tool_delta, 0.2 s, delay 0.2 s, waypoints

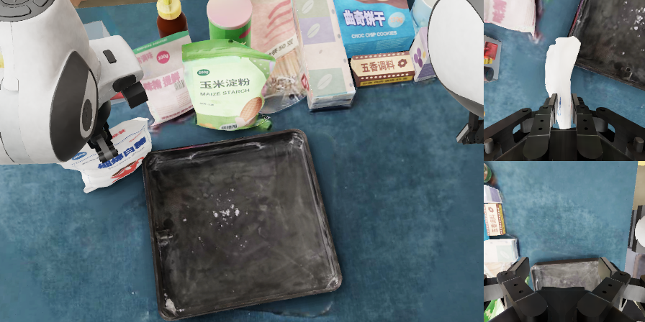R 252 545 312, 1 100 -1, 9 -1 -100, 85. L -209 724 343, 0 100 0, 52 0 -86, 18. Camera 859, 0 92 40, 100 0 0

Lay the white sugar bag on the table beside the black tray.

L498500469500500493500
